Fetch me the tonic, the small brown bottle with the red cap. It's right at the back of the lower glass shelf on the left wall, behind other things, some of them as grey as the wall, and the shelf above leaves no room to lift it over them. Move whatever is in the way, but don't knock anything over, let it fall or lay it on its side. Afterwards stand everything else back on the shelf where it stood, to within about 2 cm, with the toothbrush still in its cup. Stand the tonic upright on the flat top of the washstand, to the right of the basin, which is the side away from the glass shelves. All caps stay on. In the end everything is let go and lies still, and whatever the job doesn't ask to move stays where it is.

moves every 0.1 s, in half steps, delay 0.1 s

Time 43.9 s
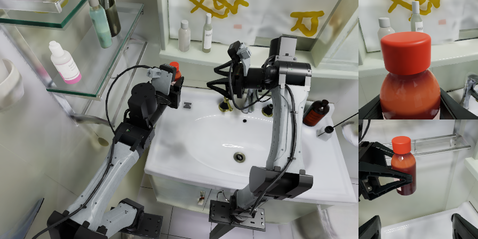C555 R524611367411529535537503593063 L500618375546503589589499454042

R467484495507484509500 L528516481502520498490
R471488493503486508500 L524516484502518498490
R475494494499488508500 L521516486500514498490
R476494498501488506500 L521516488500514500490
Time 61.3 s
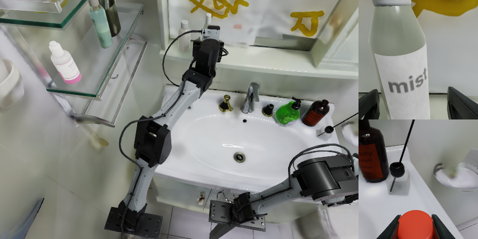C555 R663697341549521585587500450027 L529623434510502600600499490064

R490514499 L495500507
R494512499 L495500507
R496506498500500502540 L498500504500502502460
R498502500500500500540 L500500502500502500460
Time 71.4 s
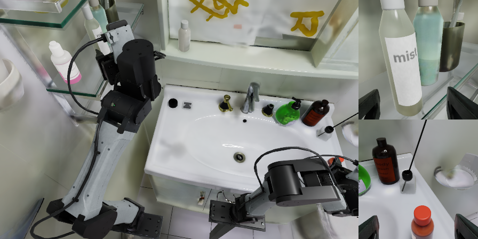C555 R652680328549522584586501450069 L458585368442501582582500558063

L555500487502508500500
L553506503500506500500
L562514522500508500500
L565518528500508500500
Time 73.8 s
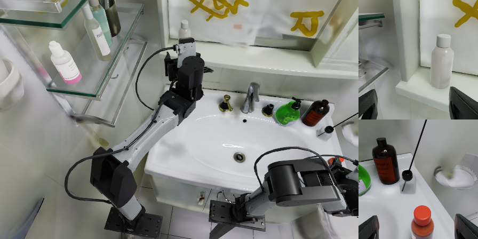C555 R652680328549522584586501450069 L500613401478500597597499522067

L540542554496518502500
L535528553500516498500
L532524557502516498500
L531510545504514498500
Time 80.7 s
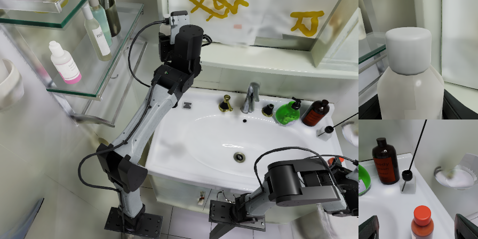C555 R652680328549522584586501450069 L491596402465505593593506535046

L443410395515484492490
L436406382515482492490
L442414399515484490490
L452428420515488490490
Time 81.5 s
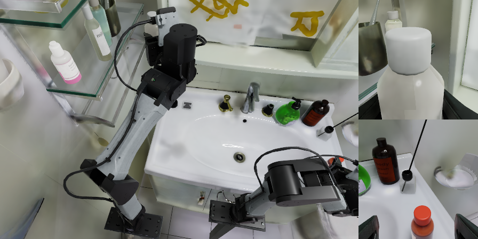C555 R652680328549522584586501450069 L481586386455502589589504545046

L425468397508484495490
L439480416506486497490
L457490436504490498490
L463492447504492498490
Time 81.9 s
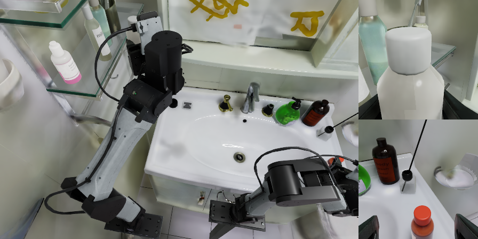C555 R652680328549522584586501450069 L472582374449501586586502551046

L465490451504494498490
L463488451504496498490
L463486453504496498490
L465486455506496497490
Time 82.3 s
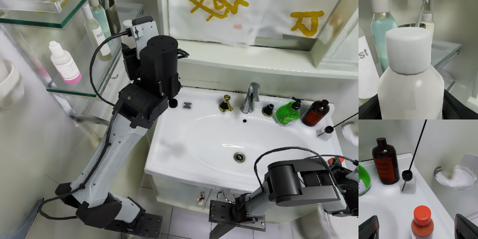C555 R652680328549522584586501450069 L469583371448501586586502551046

L468486459504496498490
L466488463504496498490
L464486463504496498490
L466484463506496497490
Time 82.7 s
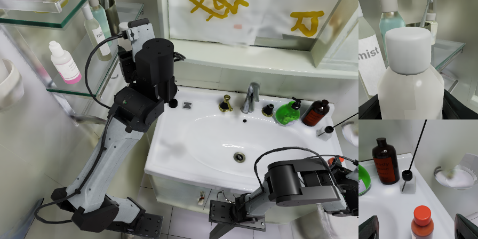C555 R652680328549522584586501450069 L467583369448502585585503552046

L473486467506496497490
L477488470504496498490
L479488474504496498490
L481488474504496498490
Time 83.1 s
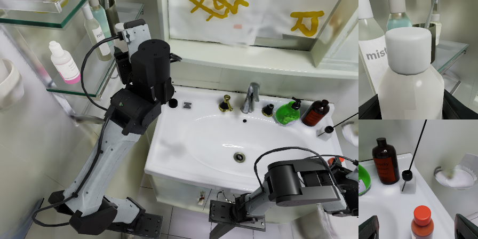C555 R652680328549522584586501450069 L466583368448501585585502552046

L481486474506498497490
L482488478
L486492481
L493498493
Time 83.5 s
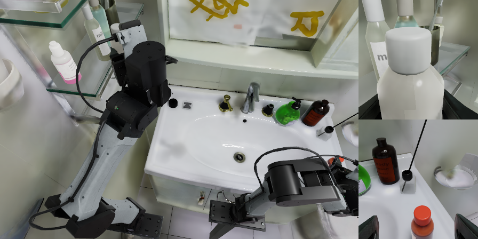C555 R652680328549522584586501450069 L463581364447500585585499553046

hold
L505504506
L504502504
L502502504
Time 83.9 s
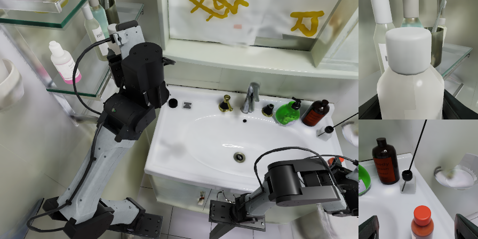C555 R652680328549522584586501450069 L463581364447500585585500553046

L504502504
L504502504
L504502504
L504502504
L502502504
hold
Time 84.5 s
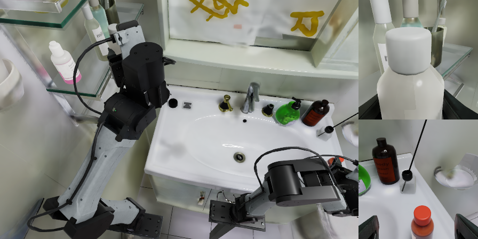C555 R652680328549522584586501450069 L463581364447500585585500553046

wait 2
L496498498500504500490
L489496495500508500490
L473492491500510500490
L458490484500512498490
L446488481502512498490
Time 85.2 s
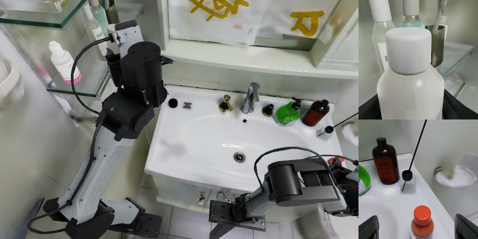C555 R652680328549522584586501450069 L461582365447501585585502553046

L446486481506510495490
L454488486506510495490
L465496493502508498490
L474502499500508498490
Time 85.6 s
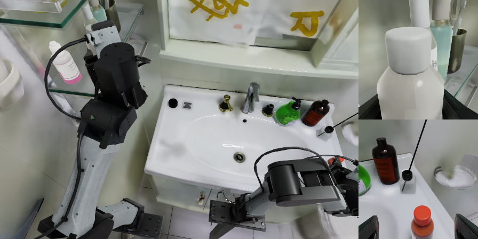C555 R652680328549522584586501450069 L449580362446500584584501554046

L476508498500508498490
L475512494502506498490
L477516490504504498490
L485512487506502497490
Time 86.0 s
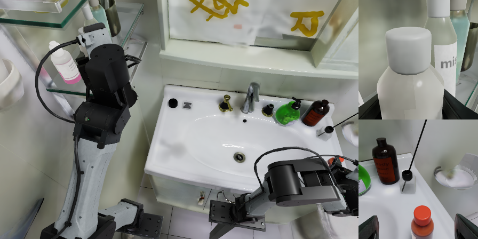C555 R652680328549522584586501450069 L445584363446502584584502554046

L491512487
L493508491
L495508492
L496508496
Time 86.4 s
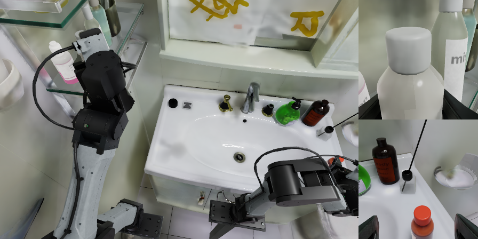C555 R652680328549522584586501450069 L444584362446500584584499554046

L496510496
L498508496498500498514
L498508496498500500511
L498506496498498500507
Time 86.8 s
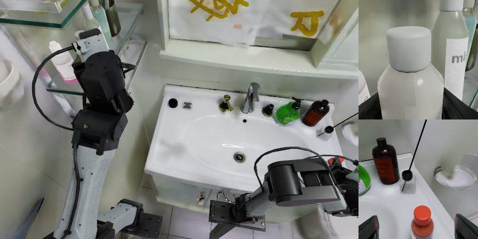C555 R652680328549522584586501450069 L444585362447500585585500553058

L497500494
L501494486
L506492477502502498500
L514488462502506498500
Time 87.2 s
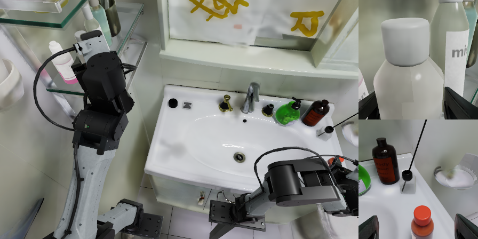C555 R652680328549522584586501450069 L444586362447501584584501553057

L524482453504508498500
L531480449506508497500
L533480448506508497500
L533482452506506497500
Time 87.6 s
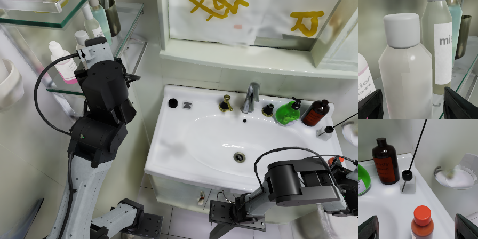C555 R652680328549522584586501450069 L450585355453502588588502547057

L534484456506506497500
L538486462504506498500
L541490468502506498500
L544492476502510498500
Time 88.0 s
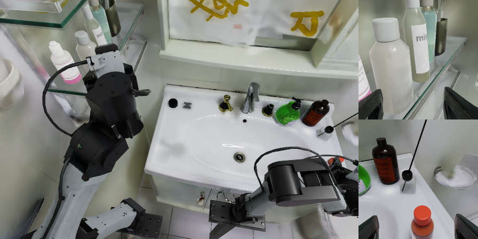C555 R652680328549522584586501450069 L458585351460501592592502540057

L538488478504510496500
L530490483504510496500
L525488486504508496500
L523490488504508496500
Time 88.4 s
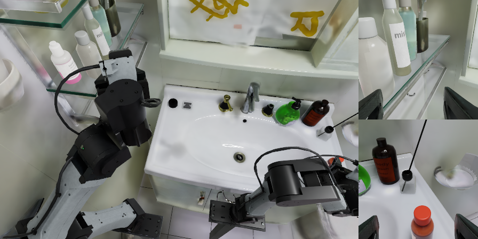C555 R652680328549522584586501450069 L465585348468501595595502532057

L521490490504508496500
L517490492502508496500
L515492492502506496500
L517490492502508496500
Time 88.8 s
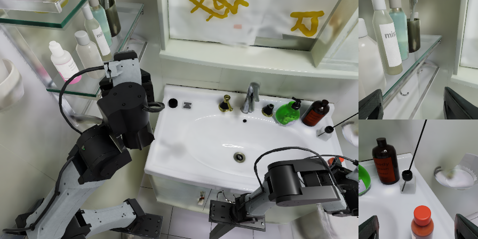C555 R652680328549522584586501450069 L469585347473501596596502527057

L519488490504508496500
L515488492504506496500
L507488493
L504490496
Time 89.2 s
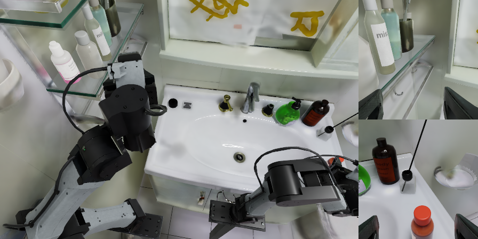C555 R652680328549522584586501450069 L471584346476501597597501524057

L504490496
L504490496
L504490496
L500490496
L498492496
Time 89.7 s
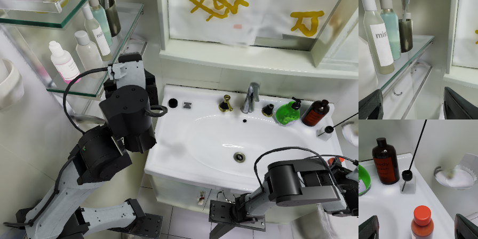C555 R652680328549522584586501450069 L471584346476500597597501524057

L498492498
L498496498
hold
hold
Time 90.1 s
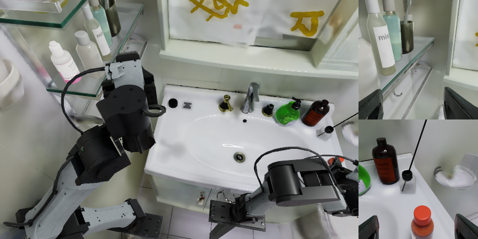C555 R652680328549522584586501450069 L471583346476500597597499524057

hold
hold
hold
hold
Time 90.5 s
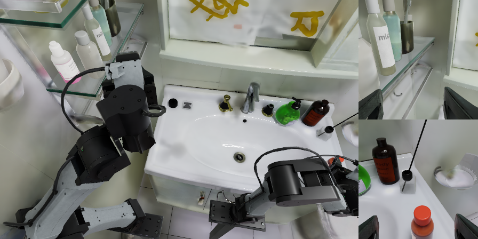C555 R652680328549522584586501450069 L471583346476500597597499524057

hold
hold
hold
hold
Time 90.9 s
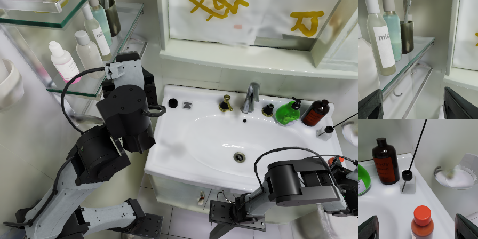C555 R652680328549522584586501450069 L471583346476500597597500524057

hold
hold
hold
hold
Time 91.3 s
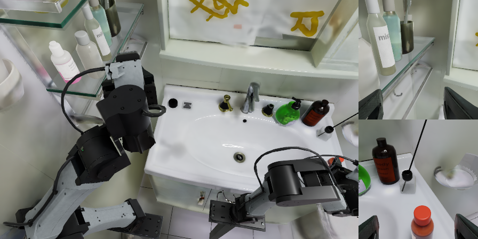C555 R652680328549522584586501450069 L471583346476500597597500524057

done
